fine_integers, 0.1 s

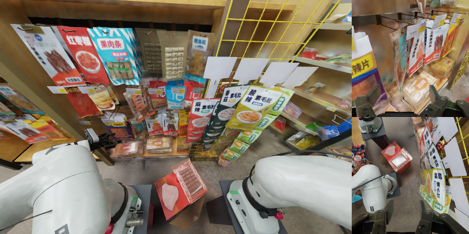R 194 -356 1219, 5 19 -98, 97 -25 0, 49. L 374 452 595, 63 -64 -44, -70 -71 3, 88. Camera -61 72 1217, 72 -6 -70, -5 -100 3
19445,-35591,121879,-23793,-18534,-2382,4922,37423,45188,59496,21863,-8706,13473,8780

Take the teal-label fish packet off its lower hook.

18937,-29132,121929,-22154,-20443,-1950,4987,39662,44420,56999,19684,-7785,16238,8780
